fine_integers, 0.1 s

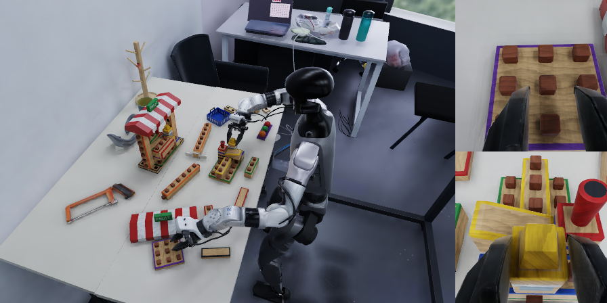R 295 -56 92, 7 86 -50, 100 -8 0, 31. L 344 424 53, 73 47 -50, 55 -84 0, 26. Camera 13 864 972, 23 -68 -70, -95 -31 0
29501,-5570,9207,-16591,-15237,-9570,3098,34378,42390,5303,-23927,-7206,-13860,2582

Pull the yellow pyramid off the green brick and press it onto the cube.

29251,-5887,8193,-16921,-15137,-9134,1898,34377,42382,5291,-23946,-7192,-13846,2490
